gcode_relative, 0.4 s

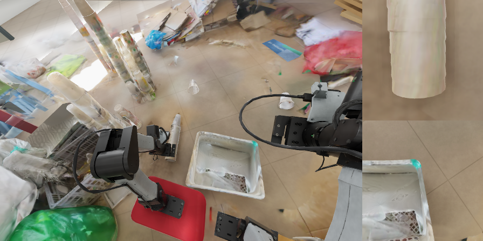R 276 -209 566, 49 0 -87, 2 -100 2, 98. L 241 264 167, 22 3 -97, 15 -99 1, 98. Camera 57 -28 948, 43 29 -86, 29 -94 -17

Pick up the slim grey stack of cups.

T2 G91 G1 X1.1 Y2.0 Z-38.8 A-0.1 B0.5 C0.5 S98.2
